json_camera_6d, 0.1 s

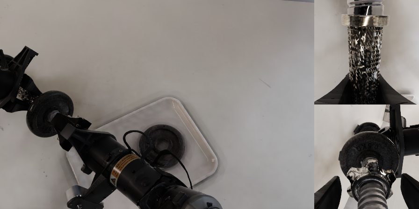R -148 45 587, -73 -42 55, -38 -42 -82, 67. L -244 -9 671, 43 34 84, 54 -84 6, 23. Camera 647, 0 -48 -88
{"right": {"position": [-0.148, 0.045, 0.587], "rotation": [-0.574, 0.805, -0.150, -0.379, -0.424, -0.822], "gripper": 0.067}, "left": {"position": [-0.244, -0.009, 0.671], "rotation": [-0.725, -0.422, 0.545, 0.537, -0.842, 0.063], "gripper": 0.023}}

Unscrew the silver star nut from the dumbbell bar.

{"right": {"position": [-0.147, 0.046, 0.588], "rotation": [-0.674, 0.443, -0.591, -0.001, -0.801, -0.599], "gripper": 0.068}, "left": {"position": [-0.244, -0.009, 0.671], "rotation": [-0.725, -0.420, 0.545, 0.535, -0.842, 0.063], "gripper": 0.000}}
